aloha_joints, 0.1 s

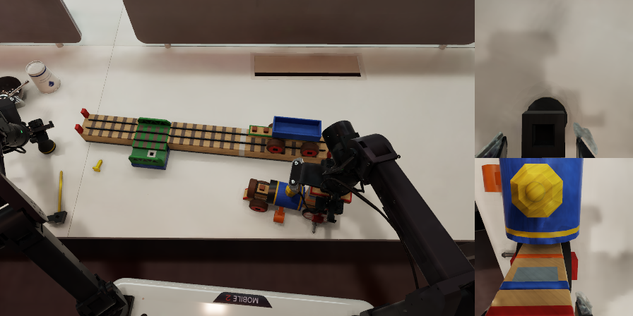R joints 21 94 84 -75 -6 -60, 290 -177 140, 2 12 -99, 99 -15 0, 45. L joints 41 118 100 -40 9 12, 415 624 89, 44 22 -87, 44 -90 0, 48. Camera 15 5 878, 43 4 -90, 8 -100 0
[0.713, 2.067, 1.747, -0.699, 0.151, 0.209, 0.55, 0.373, 1.640, 1.471, -1.301, -0.101, -1.052, 0.51]

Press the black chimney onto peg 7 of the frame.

[0.710, 2.079, 1.742, -0.672, 0.147, 0.200, 0.55, 0.373, 1.640, 1.471, -1.301, -0.101, -1.052, 0.51]
